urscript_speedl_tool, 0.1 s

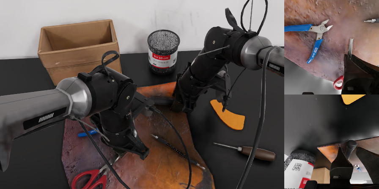R 81 556 405, -34 94 5, -14 0 -99, 41. L -57 546 264, -1 100 -1, 79 0 -61, 10. Camera 575, -1 79 61, 100 2 0

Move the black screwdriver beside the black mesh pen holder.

speedl(in_tool([-0.012, 0.002, -0.028, 0.00, 0.00, 0.00]), a=5) # right
rq_move(165) # right
speedl(in_tool([0.002, 0.003, -0.004, 0.00, 0.00, 0.00]), a=5) # left
rq_move(246) # left
